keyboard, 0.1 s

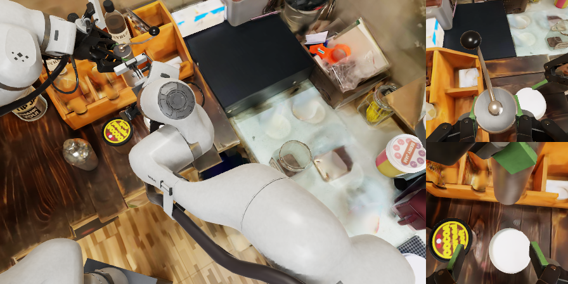R -197 743 442, -39 80 46, 79 3 62, 90. L -233 655 531, 66 70 27, 38 0 -92, 46. Camera 1051, 0 92 39, 100 0 0

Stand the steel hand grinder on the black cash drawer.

R> d6 r12 w9 i2 q4 j3 L> d2 s1 x40
